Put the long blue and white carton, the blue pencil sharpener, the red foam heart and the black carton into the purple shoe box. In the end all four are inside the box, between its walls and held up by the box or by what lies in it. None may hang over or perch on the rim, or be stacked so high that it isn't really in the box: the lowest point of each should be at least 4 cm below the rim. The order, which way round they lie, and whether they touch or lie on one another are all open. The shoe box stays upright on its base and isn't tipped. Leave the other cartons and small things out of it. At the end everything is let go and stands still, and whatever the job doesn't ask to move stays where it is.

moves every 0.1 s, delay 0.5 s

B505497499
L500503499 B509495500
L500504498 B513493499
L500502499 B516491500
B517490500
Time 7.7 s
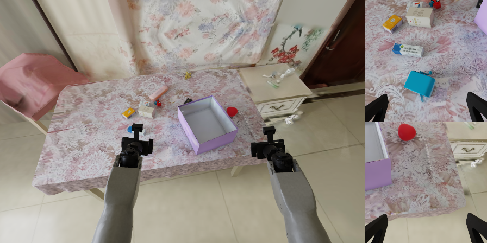C553 R592687359510564577599484501089e581652210 L447686364494564576599513497089e453652214 E500553

B517490500
B517489500
B517489500
B517489500
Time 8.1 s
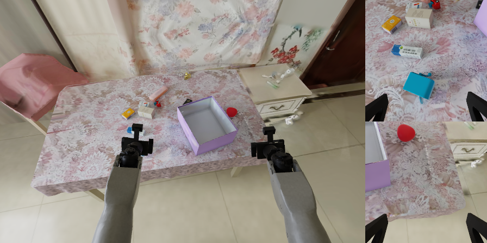C553 R592687360510564577599484501089e581652210 L447686365494564576599513497089e453652214 E500553

B518490500
B518490500
B518490500
B517490500
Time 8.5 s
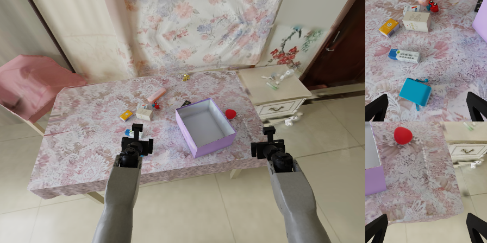C553 R589686358511564576599484500089e576651208 L444685364495564576599513496089e448652214 E500553

B517490500
B517490499
B517489500
B517489500
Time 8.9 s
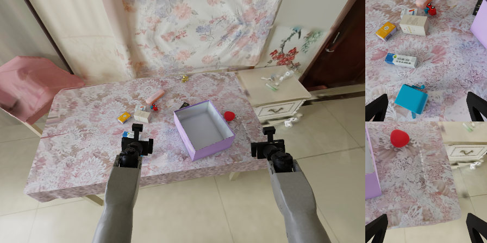C553 R591687360510564577599484500089e580652210 L447686365495564576599513496089e452652214 E500553

B517489500
B517490500
B517490500
B517490500
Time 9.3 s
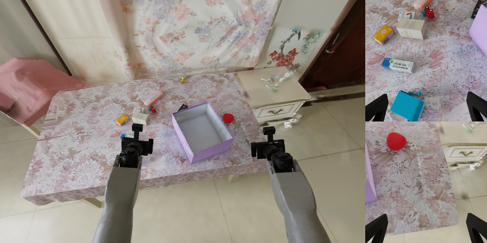C553 R593685360509564577599484502089e583651210 L448685363493564576599513498089e455651213 E500553

B517490500
B518489500
B518489500
B518489500
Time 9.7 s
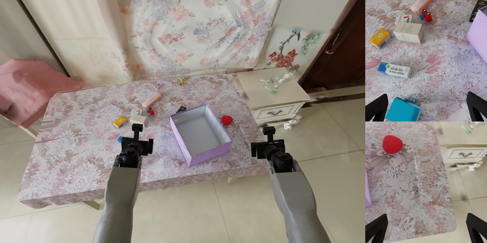C553 R593689359511564576599484500089e581654209 L448688365495564576599513496089e453654214 E500553

B517490500
B517490500
B517490500
B517490500
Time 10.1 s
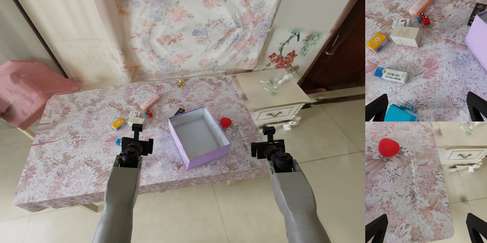C554 R588689359511564576599484500089e576654209 L444688365495564576599513496089e448654214 E500553

B517489500
B517489500
B517489499
B517490500
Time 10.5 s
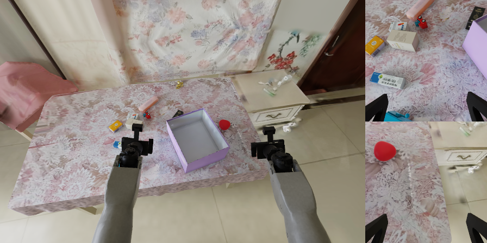C552 R590684357511564576599484499089e576649207 L445683364495564576599513495089e448649214 E500553

B518490500
B518490500
B518490500
B517490500
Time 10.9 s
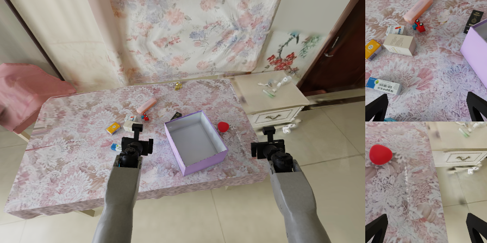C553 R589690357510564577599484500089e577656207 L444690361494564576599513497089e449656211 E500553

B517490500
B517490500
B517489500
B517489500
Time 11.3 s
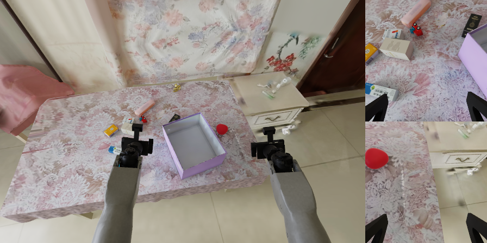C553 R590688358510564577599484501089e580654207 L445688361494564576599513497089e452654211 E500553

B517489500
B517490500
B517490500
B517490500
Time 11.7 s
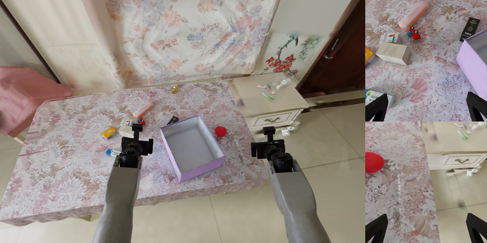C554 R594689357511564576599484500089e581655207 L449688363495564576599513496089e454655213 E500553

B517490500
B518489500
B518489500
B518489500
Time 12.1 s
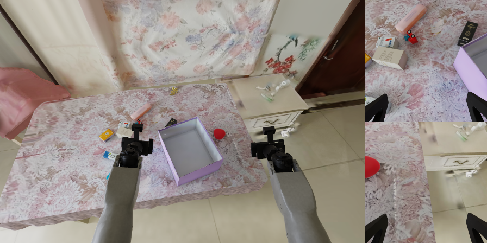C554 R591688356510564577599484501089e580653206 L446687360494564576599513497089e452654210 E500553

B517490500
B517490500
B517490500
B517490500
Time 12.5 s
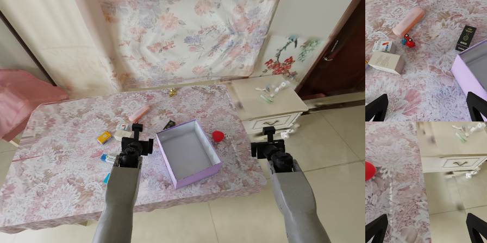C553 R595687358510564577599484500089e584653208 L451687363494564576599513496089e456653213 E500553

B517490500
B517489500
B517489500
B517489500
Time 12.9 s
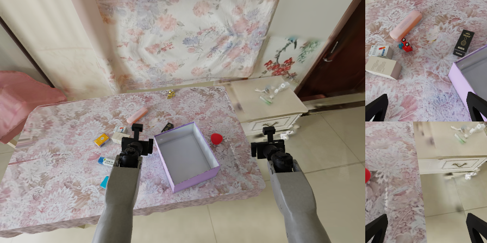C554 R589691356511564576599484500089e577656206 L444690362495564576599513496089e449656212 E500553

B518490500
B518490500
B518490500
B517490500
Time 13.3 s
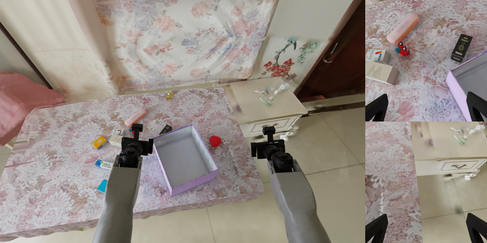C553 R590687362510564577599484501089e580652212 L445686366494564576599513497089e452652216 E500553

B517490500
B517490500
B517489500
B517489500
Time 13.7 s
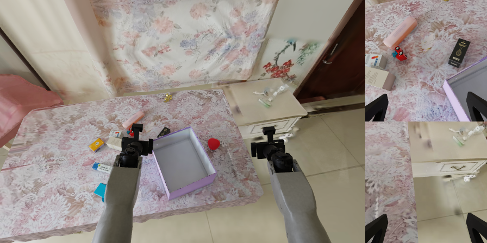C553 R592687359510564577599484501089e581652209 L447686363494564576599513497089e453652213 E500553

B517489500
B517490500
B517490500
B517490500
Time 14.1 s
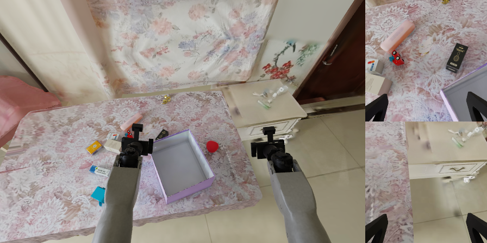C553 R593685360510564577599484500089e582650210 L448684365494564576599513496089e454650214 E500553

B518490500
B518489500
B518489500
B517489500
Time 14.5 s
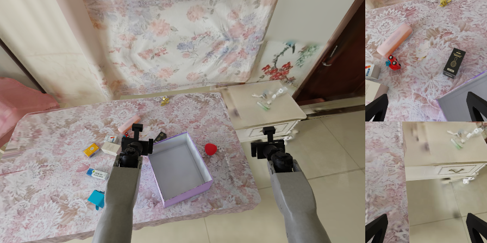C553 R594687360510564577599484500089e582652210 L449686365495564576599513496089e454652215 E500553

B517490500
B517490500
B517490500
B517490500
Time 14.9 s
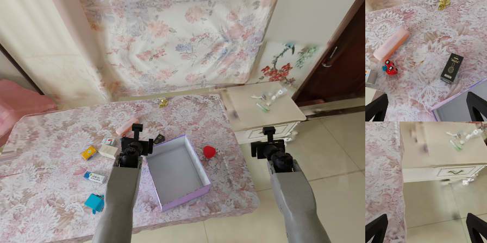C553 R593691357509564577599484502089e583656206 L448690360493564576599513498089e455656209 E500553

B517490500
B517490500
B517490500
B517489500
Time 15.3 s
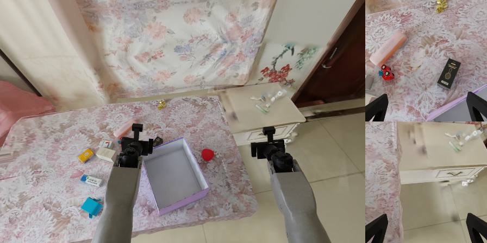C553 R591687358510564577599484501089e580653207 L446686362494564576599513497089e452653212 E500553

B518489500
B518489500
B518489500
B517490500
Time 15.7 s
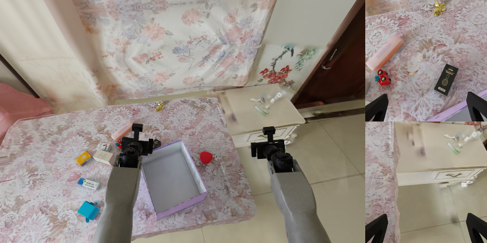C554 R589688357510564577599484501089e578654207 L444688361494564576599513497089e450654211 E500553

B517490500
B517490500
B517490500
B517490500
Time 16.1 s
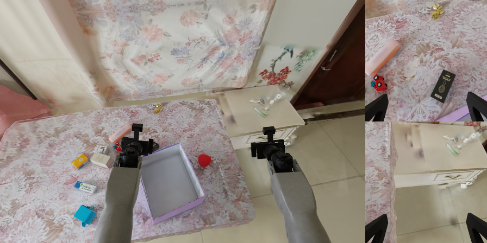C553 R593686355510564577599484501089e582652205 L449685359494564576599513497089e454652209 E500553

B517490500
B517489500
B517489500
B518489500
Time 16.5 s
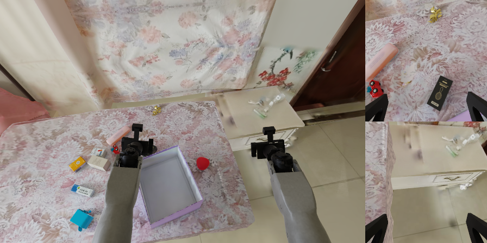C553 R591684360511564576599484500089e579650210 L447683366495564576599513496089e451650215 E500553

B518490500
B513492500
B509495500
B504497500
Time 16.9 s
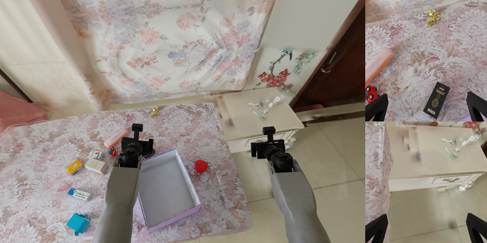C552 R594684362510564577599484500089e582650212 L449683367495564576599513496089e454650217 E500553

hold
hold
hold
L494501492
